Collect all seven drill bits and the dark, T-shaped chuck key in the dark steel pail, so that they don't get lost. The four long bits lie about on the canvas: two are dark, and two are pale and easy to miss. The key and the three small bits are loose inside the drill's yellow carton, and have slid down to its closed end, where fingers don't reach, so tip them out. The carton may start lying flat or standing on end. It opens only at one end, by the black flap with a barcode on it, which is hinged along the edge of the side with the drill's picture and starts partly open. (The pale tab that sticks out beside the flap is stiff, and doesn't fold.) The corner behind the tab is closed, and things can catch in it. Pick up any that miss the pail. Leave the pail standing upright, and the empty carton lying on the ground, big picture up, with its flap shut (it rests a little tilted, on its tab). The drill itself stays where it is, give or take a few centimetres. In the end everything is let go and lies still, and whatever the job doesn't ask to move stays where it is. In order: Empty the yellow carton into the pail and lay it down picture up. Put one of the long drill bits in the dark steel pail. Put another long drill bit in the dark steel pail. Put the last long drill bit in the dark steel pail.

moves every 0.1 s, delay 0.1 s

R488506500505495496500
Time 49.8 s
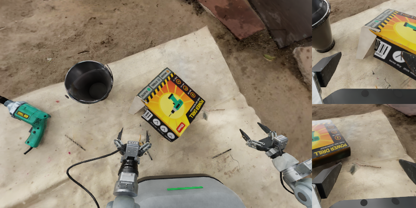C577 R631653258477559577595497531101e660565118 L497654251508558581599504487101e480578105

R475511499510491493500
R470517496510490493500 Le486498503
R472517496510490492500 Le483497504
R474516497511490491500
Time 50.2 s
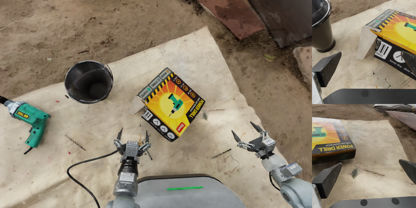C577 R622656258472550582589482541101e658569120 L496654251508558581599504488101e478578105

R474516497511490492500
R475516497510490492500
R477516497510490491500 Le490498503
R477515497511490492500 L500500500498487481500e510502497
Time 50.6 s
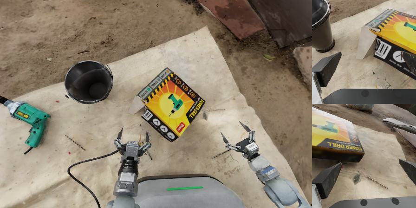C577 R609661257464538585576460550101e655576122 L496654251508558581599503488101e479578105

R477515497511490492500 L501500500496474463500
R478516497511490492500 L497499501495469459500
R478515497511490492500 L496500501495468459500e538505495
R478516496510490492500 L495499502496468459500e530504499
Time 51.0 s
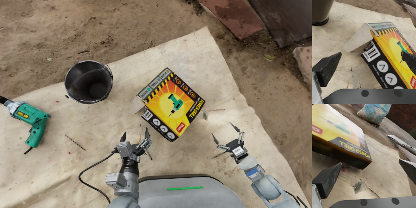C577 R600665255456529585564444552101e651583126 L498655250509558581585453524101e490579104

R478515496511490492500 L496500501495470459500
R479515497511490492500e505514522 L485497495498489472500
R480516497511490492500e510512526 L473493491503507487500e445486497
R479516495511489492500 L462496485504512493500e420477499
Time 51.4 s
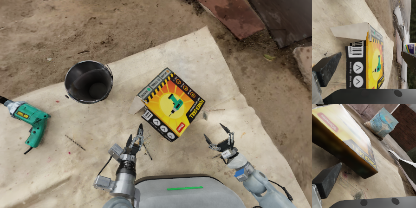C577 R590670254446520582549428549101e650589132 L496653250517554582543421543101e496579104

R478516494510489493500 L468497483503514492500
R479516495511489493500e506512528 L468498482502514491500
R480516496511490493500e509511533 L465496484503513491500e436475517
R480519493511489492500 L464495484503512491500e432471523
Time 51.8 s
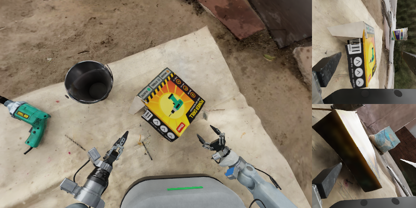C577 R580674251435512575533415542101e650595143 L485649244541544580538412529101e468571106

R479518492511488492500 L465496483502513491500
R482517495510490493500 L467495484501512491500
R486514496509492494500e500509527 L469495488501510493500e456478531
R488513496507494495500e502506525 L475495491501508495500e459476532
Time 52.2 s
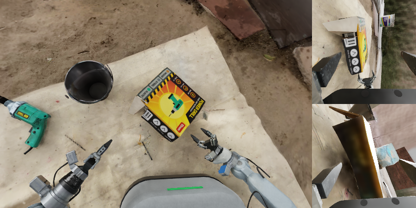C577 R571681248425506565518406529101e650600154 L472644238563531572528405516101e445561116

R494509496504496497500 L488502492499504498500
R495507497503496498500 L491502492499503497500
R493507497503496497500 L492497493500504496500e477484523
R493506498503497498500 L488497496500504497500e474480528
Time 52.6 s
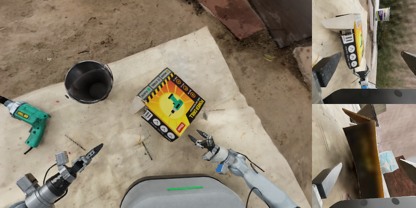C577 R569683247421506561512404525101e650601160 L468643236568527568524404514101e435556123

R495504498503497499500 L493500493499504498500
R496505498503498498500 L493501493500503498500
R497504499503498498500 L494498495500503498500e485487522
R495504497502498499500e502501510 L493498498500503498500e482484527
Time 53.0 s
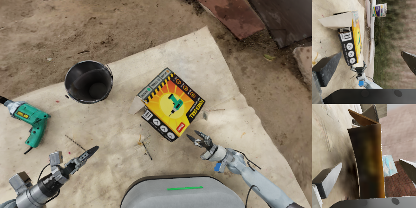C577 R566685246419504558509403520101e649603163 L464641235572524565521403512101e428551132

R496504499502498498500e502501511 L494500494500504498500
R497504498501498498500 L495502495
R499502499 L497501499e494493510
R500502499 Le494492509
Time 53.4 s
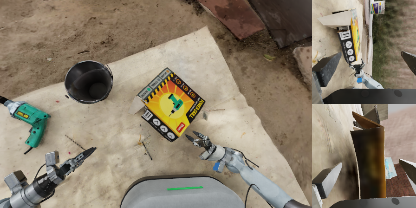C577 R565685245418504557508402519101e649603165 L463641233575522563520403511101e424548138

L501501498
L501501498
hold
hold
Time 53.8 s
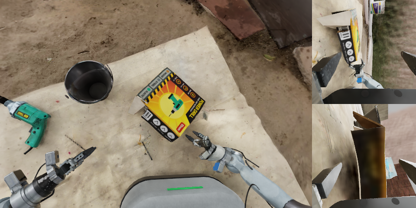C577 R565686245418505557507402519101e648603165 L463641233575522562520403511101e422547140

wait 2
R493503504502500500500
R486507508503500499500
R480506513
R480503515
R477500517
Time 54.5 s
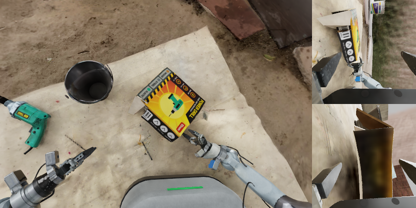C577 R558688249418504557506402516101e643606168 L463641233575522562520403511101e422547140

R477499517
R482498514
R486499511
R488499509
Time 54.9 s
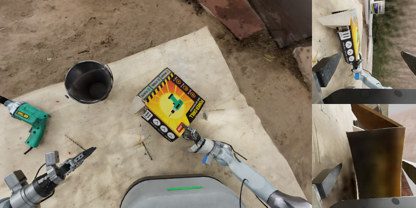C577 R550688255418504557506402516101e639608171 L463641233575522562520403511101e422547140

R489499509
R492499507
R494500506
R495500505
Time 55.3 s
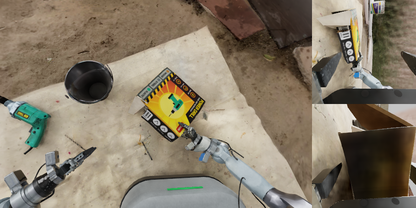C577 R546687257418504557506402516101e637609173 L463641233575522562520403511101e422547140

R494500505
R494499505
R494500504
R497500502500500500460
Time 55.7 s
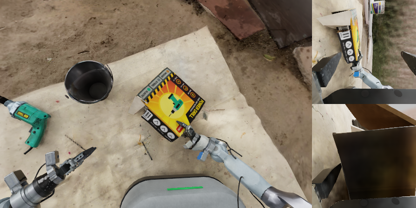C577 R544687259418504557506402516101e636610174 L463641233575522562520403511101e422547140

R499500501500500500460
R500500501500500500460
R500500500500500500460
R501500500500500500460
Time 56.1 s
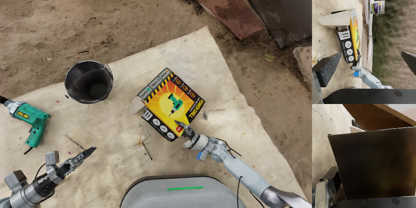C577 R543687259418504557506401516084e636610174 L463641233575522562520403511101e422547140

R501500500500500500460
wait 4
R500487499
R500474497
R498466493501498502490
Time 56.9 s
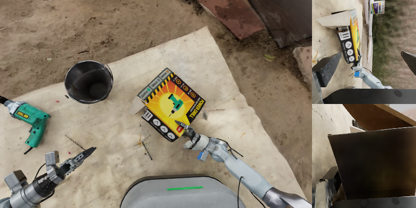C577 R544685258418506556505402517084e639608172 L463641233575522562520403511101e422547140

R496464491502495503490
R496471483503491504490
R497476477504488505490
R495481472503486505490
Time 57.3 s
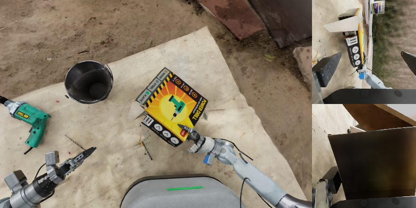C577 R543674250411500546507401515084e647605169 L463641233575522562520403511101e422547140

R496482473503486505490
R497482472503486505490
R497484472503486505490e514493522
R495482473503486505490e514492523
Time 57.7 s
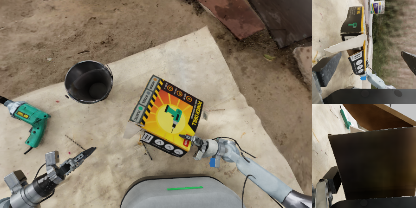C577 R543667239404493529511401513084e651602173 L463641233575522562520403511101e422547140

R491480474503486504490
R484473474502488504490
R478468476502489505490
R475464476503489505490e509493512
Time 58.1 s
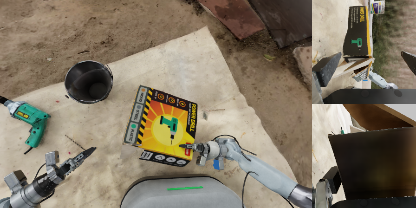C577 R538658225401488508513402512084e656599180 L463641233575522562520403511101e422547140

R475464477503490504490e510492515
R484476487502494503490
R492488495500498502490
R498496501
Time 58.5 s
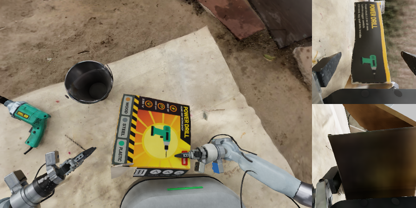C577 R532650219401485499515402511084e658597183 L463641233575522562520403511101e422547140

R499496501
R499496501
R499496501
R498496501
R498496501
R499497500
R499497500
R499497501
R499497501
R499498501
R499498501
R499498501
R499498501
R499498501
R499498500
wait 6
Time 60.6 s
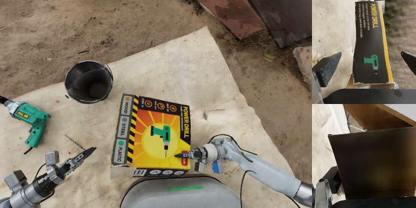C577 R532649219401484499516402512084e658597183 L463641233575522562520403511101e422547140

hold
L511502509499500501500
L523503519499500502500
L519499514
L519501514e495499514
L523507519499500501500e495504517
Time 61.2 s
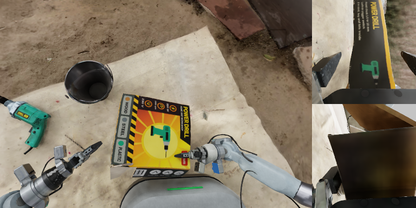C577 R532649219401484499516402512084e658597183 L469643239574524563521403512101e422548141

L520504514
L520503514
L523508518
L526506520e503518509
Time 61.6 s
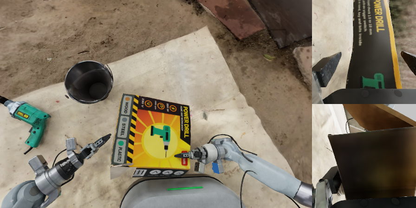C577 R532649219401484499516402512084e658597183 L477645245574526562523404513101e422551145

L522504519e501514511
L517504513
L513503512
L511503510
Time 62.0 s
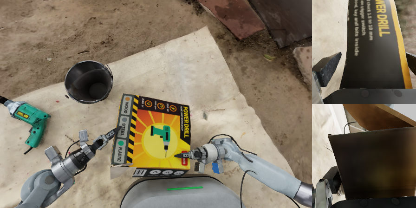C577 R532649219401484499516402512084e658597183 L485648252574525562522403513101e423557147

L510502508
L509502506e499503508
L507502505e497501510
L506502505
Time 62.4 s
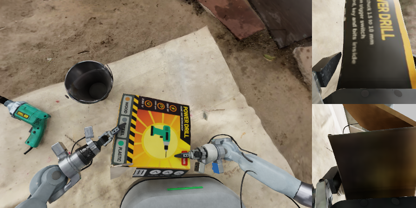C577 R532649219401484499516402512084e658597183 L489648254574525562522403513101e424560148

L506502506
L506502506
L505502504
L503502501500500500460e498499505
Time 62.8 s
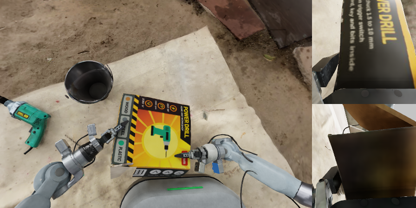C577 R532649219401484499515402512084e658597183 L491649257574525562522403512101e424561150

L502502499500501500460e497498505
L503501496499502500460
L504501496499501500460
L504501496499501500460
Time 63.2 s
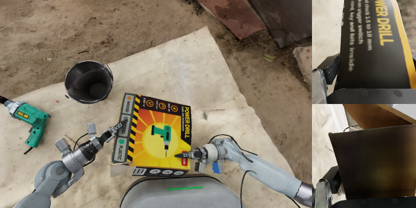C577 R532649219401484499515402512084e658597183 L490649258574525563522403512092e423561151

L504502496499501500460
L504502496
L504501496
L504502496
L504502496
L504502496
L504502496
L504502496
L504502496
L504502496
L504502496
L504502496
L504502496
L504502496
R500500501501500500518 L504502496
R500500501501500500518 L504502496
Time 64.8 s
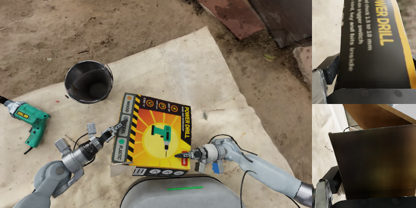C577 R532649219401484499516402512085e658597183 L490649258574525563522403512092e423561151

R500500501500500500515 L504501496
R501502499500500500505
R501502499
R501503499
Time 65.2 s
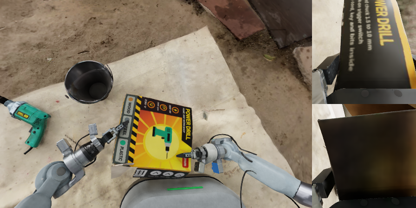C577 R532648220401483499517402511101e658597183 L491649257574525562522403513092e423561151

R501503499
R516506499
R531508499
R541513500 L498500502
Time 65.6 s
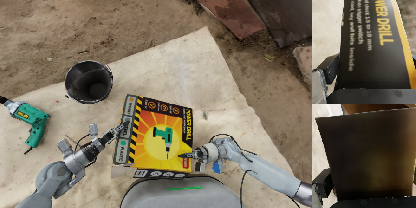C577 R535648220402481499519402511101e658597184 L492649256575525562522403513092e423561151

R526511500e512489509 L497500502
R525512500498500497500e512488510 L498500502
R532512499498500497500 L498499502
R537515501498501495500 L498499502e497497507
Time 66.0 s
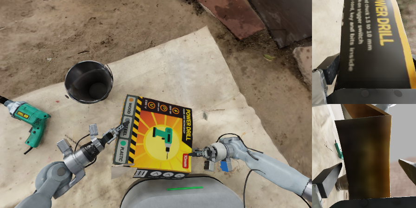C577 R546650221402482500518402511101e663593186 L492650256575526561523403513092e423561151

R534516504496502494494 L499499502e497496507
R535517507493504492494 L499498503
R526514506495503494495e513486505 L499497503
R519511505495503494490e512486506 L501491518501496500490
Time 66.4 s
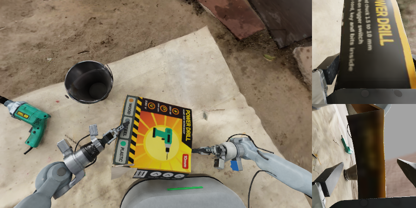C577 R559655224401490505511402517095e669587186 L491650256575526561523404514092e423560152

R516513507494504492491 L503486531502492500490
R520514507493504491493 L506480538503492500490
R513509503495502494500 L505485526502495500490
R513509505495503494490 L505484527503494501490
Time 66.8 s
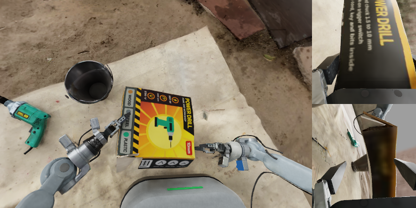C577 R564658229401499511503403523086e673582187 L493646266568527568523404515092e423562152

R516512508493505493491e511485505 L504484533502492501490
R520513509492505492494e513482507 L507478538503492500490
R513510503495502493500 L504483527503495500490
R513509503495502494490 L505484526502495500490
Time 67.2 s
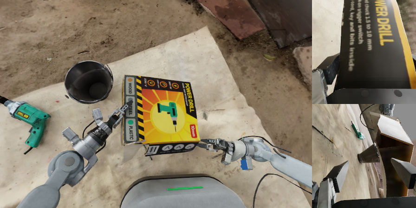C577 R569662233402509517496405532078e676578188 L494642277561527574523404515092e425566153

R516511507493504493490 L504485532501492501490
R520513510492505491493 L506478538503491500490
R514509505495503494500e507488506 L505482526503494500490
R513508504495502495490e506488508 L504483526502495500490e510518502
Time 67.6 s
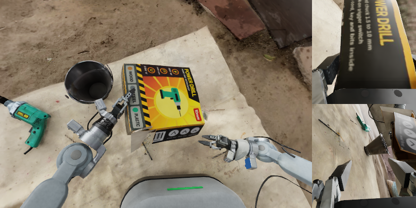C577 R574665238405519522491409540069e679573188 L496637288552528581524404517092e428572154

R517512507493503492491 L504484532502493501490e514523504
R521513509492505491493 L505477539504491501490
R514508505495503495500 L504483526502494500490
R515509507495503494490 L504484524501495500490
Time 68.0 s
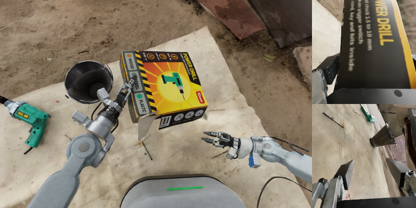C577 R578669241408529525486413548060e681570189 L496633298544528585524405519092e432578156

R521513512492504492491 L501483531501492501490
R523511513492504492493e506485507 L503477533503492501490
R524512514491505491493e506485508 L492475522501491504490
R528516514490505489494 L480473515498490506490
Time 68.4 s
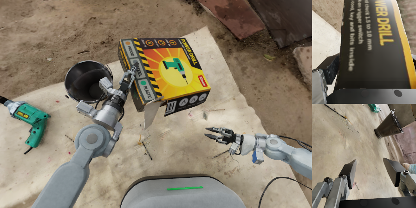C577 R585673247413541527481421558051e683566191 L496629308534530589525406522092e435584160

R522511510493504492500 L483474510500493504490
R519509509494503493500 L480474505500494504490e497495497
R521511509492504493500 L473479499497493506490e493490494
R524511513492505492500 L468473498498492506490
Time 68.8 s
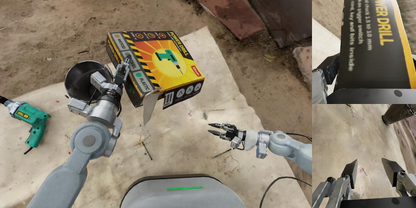C577 R593678253421554527477432569046e684562193 L485621310519537591531410530092e433581160

R518508508495503494500 L481479499499496504490
R517507508495502495500 L481482498499496504490
R522510510492504493500 L472481497497493505490
R526511514492505492500 L468475498497492507490
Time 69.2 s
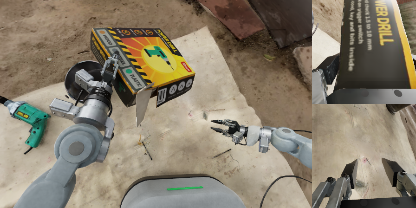C577 R598681257426562526475439576046e685561194 L477615308511542590534413536092e429576159

R519508509495503494500 L481480500499496504490
R520508509495503494500 L481481499499496504490e496493499
R523510511492504493500 L472481496497493506490e495490499
R526510515492504492500 L467474498498492507490
